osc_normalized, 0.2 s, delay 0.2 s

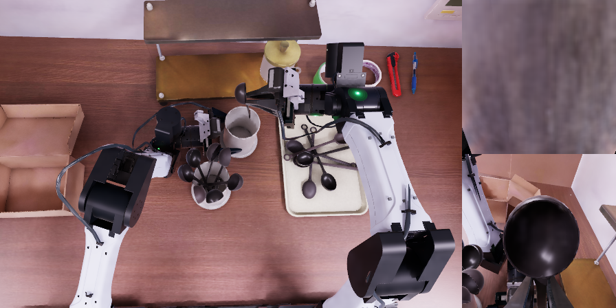R 438 -66 284, 12 96 -27, 98 -7 20, 12. L 451 -55 49, 9 -99 -6, -100 -9 0, 84. Camera 150 2 864, 29 -5 -96, -1 -100 5

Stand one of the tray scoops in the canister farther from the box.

[-0.007, 0.007, -0.180, -0.035, -0.054, -0.007, 1.00, 0.000, 0.000, 0.000, 0.000, 0.000, 0.000, -0.49]
